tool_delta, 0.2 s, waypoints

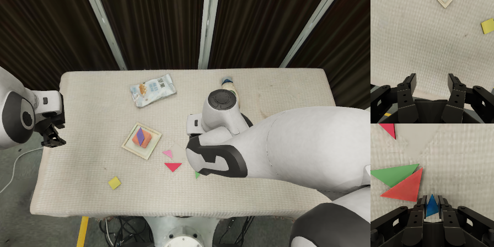R 85 805 274, 0 100 -2, 4 2 100, 17. L -415 682 271, 0 100 0, 28 0 -96, 51. Camera 850, -1 91 41, 100 1 0

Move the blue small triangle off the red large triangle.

R498504508499500500483 L500500500500500500500
